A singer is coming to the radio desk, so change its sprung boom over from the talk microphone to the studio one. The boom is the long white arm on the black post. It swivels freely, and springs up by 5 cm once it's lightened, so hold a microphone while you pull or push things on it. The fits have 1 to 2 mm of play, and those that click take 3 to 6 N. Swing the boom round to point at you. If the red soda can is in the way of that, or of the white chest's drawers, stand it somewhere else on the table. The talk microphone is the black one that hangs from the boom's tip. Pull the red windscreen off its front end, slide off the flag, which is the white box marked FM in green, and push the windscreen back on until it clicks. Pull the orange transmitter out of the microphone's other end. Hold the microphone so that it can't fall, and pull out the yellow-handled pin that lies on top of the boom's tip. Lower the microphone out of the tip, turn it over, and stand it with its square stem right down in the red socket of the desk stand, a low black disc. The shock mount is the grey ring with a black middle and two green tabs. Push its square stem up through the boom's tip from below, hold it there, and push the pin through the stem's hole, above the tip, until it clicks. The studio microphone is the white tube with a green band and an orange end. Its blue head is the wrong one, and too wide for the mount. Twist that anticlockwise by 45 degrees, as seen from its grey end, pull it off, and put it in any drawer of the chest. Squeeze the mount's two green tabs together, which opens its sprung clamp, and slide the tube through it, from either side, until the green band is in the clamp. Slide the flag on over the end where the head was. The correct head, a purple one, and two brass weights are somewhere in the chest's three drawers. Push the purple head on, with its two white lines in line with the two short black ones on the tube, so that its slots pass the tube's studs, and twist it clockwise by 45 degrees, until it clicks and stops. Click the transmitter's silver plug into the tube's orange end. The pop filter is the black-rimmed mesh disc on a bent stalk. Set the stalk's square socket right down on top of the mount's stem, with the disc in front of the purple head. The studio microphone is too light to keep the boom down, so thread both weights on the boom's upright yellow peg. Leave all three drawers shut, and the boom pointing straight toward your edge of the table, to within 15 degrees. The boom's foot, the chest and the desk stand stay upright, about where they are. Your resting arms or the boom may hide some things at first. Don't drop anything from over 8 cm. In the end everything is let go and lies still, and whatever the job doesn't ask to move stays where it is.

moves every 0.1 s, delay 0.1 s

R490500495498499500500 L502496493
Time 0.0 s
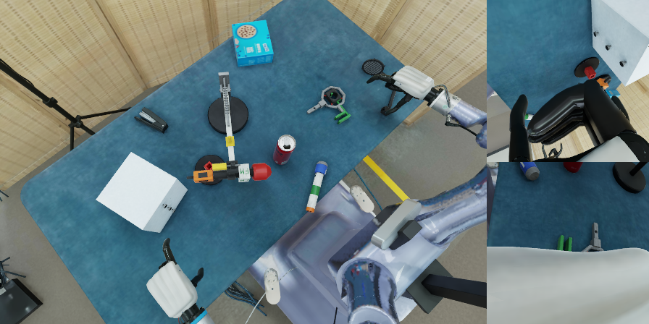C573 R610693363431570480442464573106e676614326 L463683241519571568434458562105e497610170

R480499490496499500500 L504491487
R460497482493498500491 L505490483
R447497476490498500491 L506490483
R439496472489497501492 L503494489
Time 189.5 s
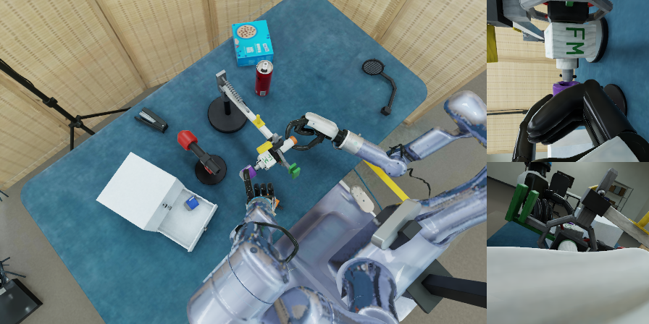C573 R536688321419505441444463574025e644654325 L505691298451521585516598485035e502578240

L508500505
L507500505
L504500503
hold
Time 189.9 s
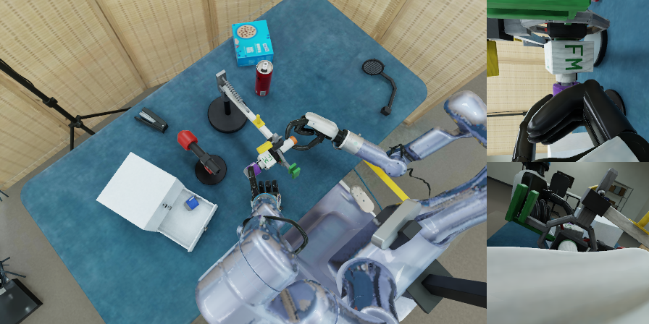C573 R536688321419505441444463574025e644654325 L508691300452521585516598485035e504578242

hold
hold
L502500501
L504499503
L503499502
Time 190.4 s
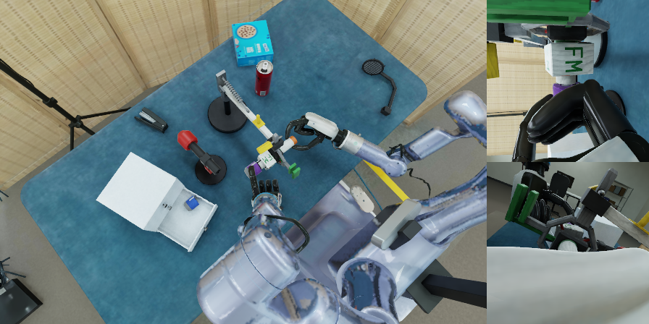C573 R536688321419505441444463574025e644654325 L508691301451521585516598485035e505578243

hold
hold
hold
L501500500503500502490
L501500500507500505490
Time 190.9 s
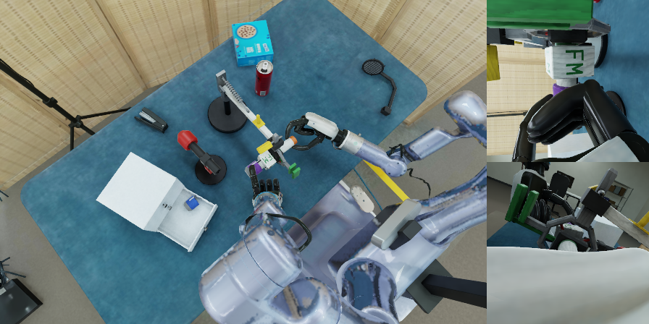C573 R536688321419505441444463574026e644654325 L508691301451519585515598487035e504580244

L501500500512499509490
L500500500516499511490
L500500500517499512490
L501500500517499512490e493555516
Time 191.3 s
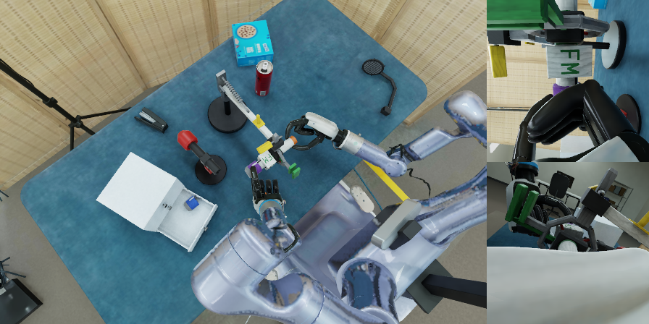C573 R536688321419505441444463574026e644654325 L508691301449494586500600507035e501593246

L501500500517498513490
L501501500517499513490
L500501500518499512490
L500501500518499512490
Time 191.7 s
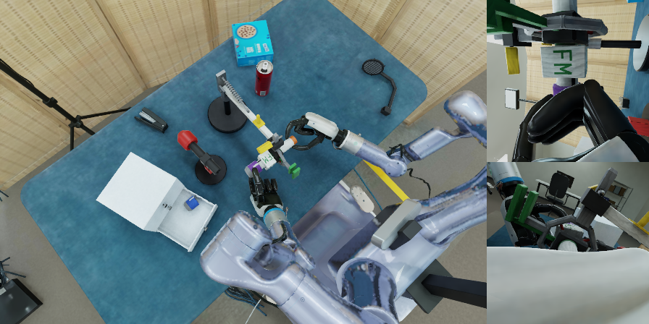C573 R536688322419505442444463574026e644654325 L508691301452464580481593531035e500617250

L500501500517499513490
L500501500517498513490
L500501500514499509490
L500500500510499507490
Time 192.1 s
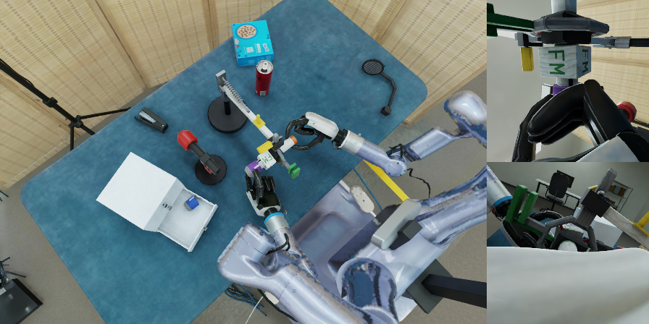C573 R536688322419505441444462574026e644654325 L508692301458439568466579551035e504637247

L500499500505500504490
hold
hold
hold
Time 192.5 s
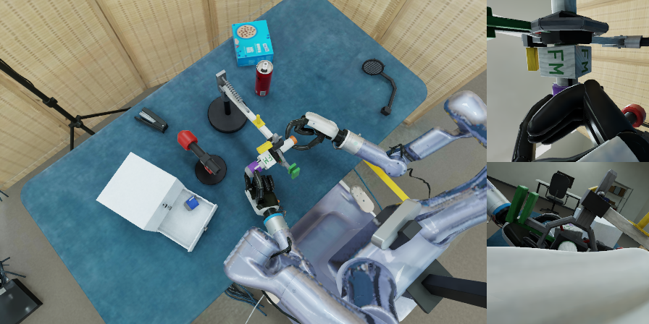C573 R536688321419505441444463574026e644654325 L508692301460435565464576554035e505641245

hold
Le492502488
Le484505475
Le483507469
Le486508468
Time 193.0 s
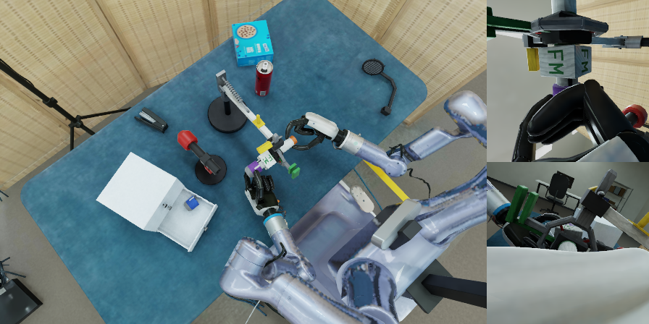C573 R536688321419505441444463574026e644654325 L508692301461435565463576554035e502643238

Le489509467
Le491509466
Le494510466
Le497510466
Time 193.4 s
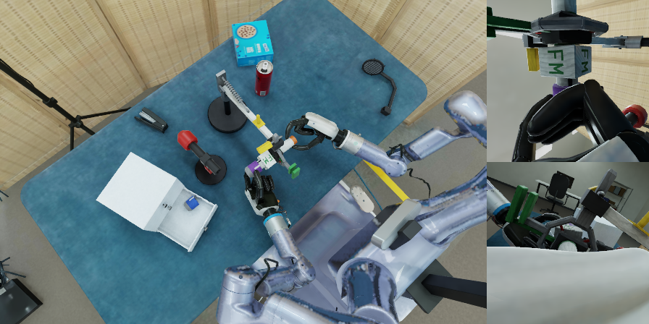C573 R536688321419505441444463574026e644654325 L508692301461435565463576554035e498647225

Le501511466
hold
hold
hold
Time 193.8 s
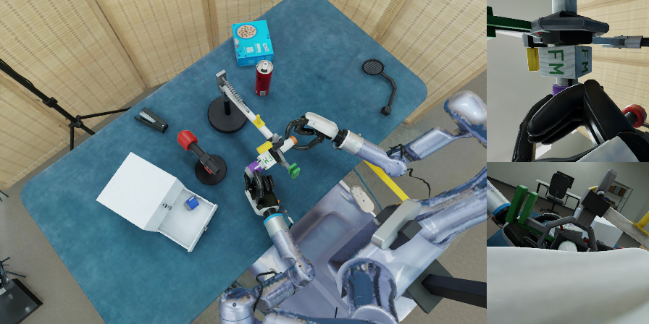C573 R536688321419505441444463574025e644654325 L508692301461435565464576554035e497650216

hold
L500500500500500500520
L500500500500500500520
L500500499500500500514
L500501499499500500505
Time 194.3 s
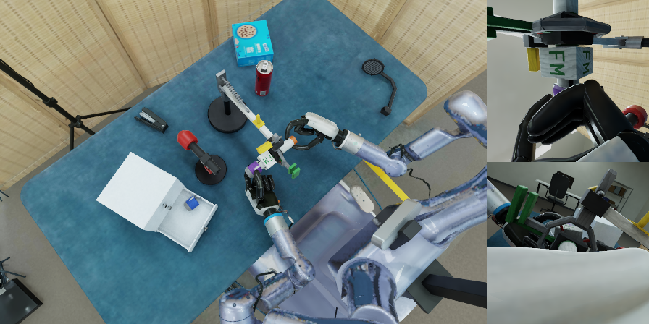C573 R536688321419505441444463574025e644654325 L508691301461434565464576555041e497650215

L499503495
L497505491
L494508480497501500500
L491509472495502500500
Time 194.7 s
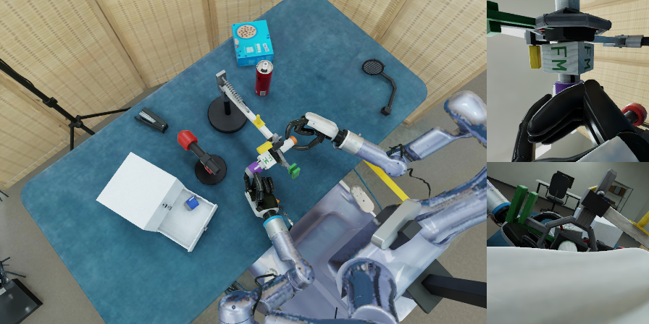C573 R536688321419505441444463574026e644654325 L507692297462435566464576554041e495646213

L487506473486507500505
L485502478479512501505
L485493487479517503505
L488489493481521504500
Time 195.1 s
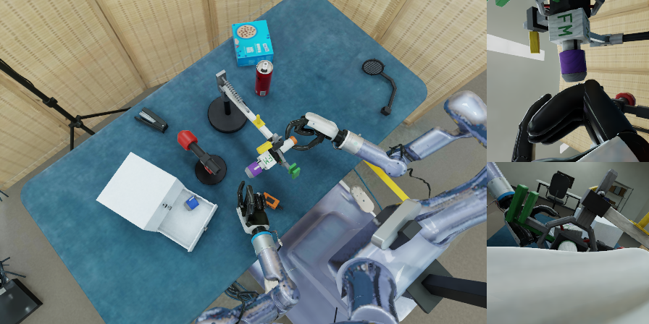C573 R536688321419505441444463574026e644654325 L502693289475453584470587540043e487627211

L491489500486524507505
L494492502489526509505
L493500505494527513505
L491507506498528515500
